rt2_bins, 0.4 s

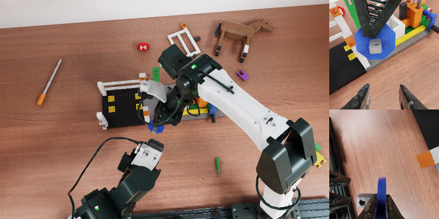R 271 56 178, -27 53 -80, 82 -31 -48, 7. L 200 81 162, 77 -36 -53, -50 -86 -14, 26. Camera 49 61 910, 33 -4 -94, -8 -100 1

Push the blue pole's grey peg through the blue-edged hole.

0 157 110 126 115 102 153 255 116 139 134 138 133 127 187
